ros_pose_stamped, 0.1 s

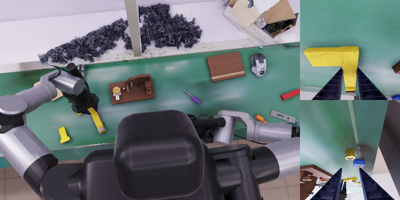R 149 -133 67, 9 48 -87, -98 20 0, 41. L 285 244 13, -24 -10 -97, 37 -93 1, 30. Camera 82 -11 1159, 20 -2 -98, -11 -99 0
right_pose: {position: {x: 0.1487, y: -0.1327, z: 0.0668}, orientation: {x: -0.612, y: 0.749, z: 0.161, w: 0.195}}
right_gripper: {position: 0.0406}
left_pose: {position: {x: 0.2848, y: 0.2437, z: 0.0126}, orientation: {x: 0.974, y: 0.184, z: -0.128, w: 0.029}}
left_gripper: {position: 0.0295}

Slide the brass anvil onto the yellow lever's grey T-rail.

right_pose: {position: {x: 0.1486, y: -0.1327, z: 0.0668}, orientation: {x: -0.612, y: 0.750, z: 0.161, w: 0.195}}
right_gripper: {position: 0.0397}
left_pose: {position: {x: 0.2857, y: 0.2443, z: 0.0140}, orientation: {x: 0.974, y: 0.186, z: -0.126, w: 0.030}}
left_gripper: {position: 0.0000}
